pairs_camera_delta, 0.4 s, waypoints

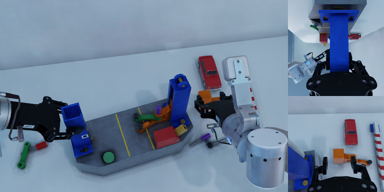R 161 8 742, -14 -38 92, 98 -15 9, 50. L -145 52 639, 73 14 67, -32 -79 52, 34. Camera 731, 0 -55 -84

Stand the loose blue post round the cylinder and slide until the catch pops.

R: position x=+0 y=+0 z=+0 grip=-1 | L: position x=+2 y=+5 z=+8 rotation rx=+0.2 ry=+0.2 rz=+0.0 grip=-34
